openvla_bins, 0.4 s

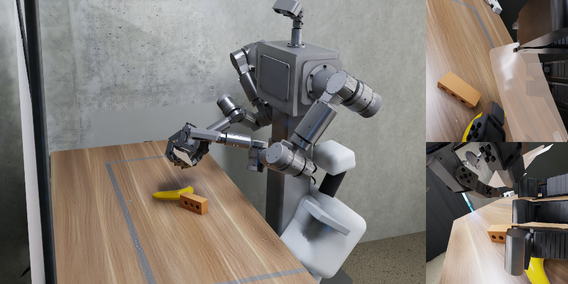R -105 55 1906, 10 36 -93, 55 -80 -25, 0, tips -61 -85 118, -59 -91 115, -31 -92 92, -6 -90 64. L -108 66 1834, -28 95 16, -84 -16 -51, 50, tips -57 81 130, -65 137 125, -42 162 129, -11 105 32. Camera 875, 0 -94 -34

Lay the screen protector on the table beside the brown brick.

128 128 128 128 128 128 0 128 128 128 128 128 128 128 128 128 128 128 128 128 128 130 126 130 119 104 128 128 128 128 128 128 128 128 128 128 128 128
